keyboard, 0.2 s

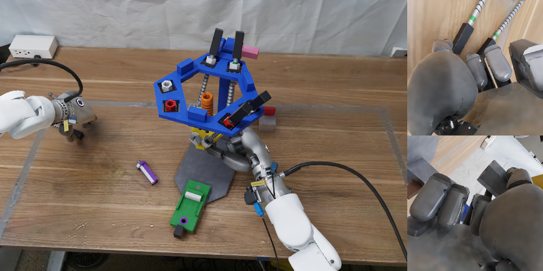R 15 685 525, -94 16 31, -32 0 -95, 31, tips -31 -146 235, -29 -189 237, -7 -141 131, 15 -145 126, 32 -144 124. L -352 823 654, -43 88 22, 45 0 89, 37, tips -51 137 238, -49 183 238, -18 134 146, 1 139 144, 16 150 121. Camera 853, 0 79 61, 100 -1 0

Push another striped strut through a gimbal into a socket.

R> x31 L> a4 f12 w2 z2
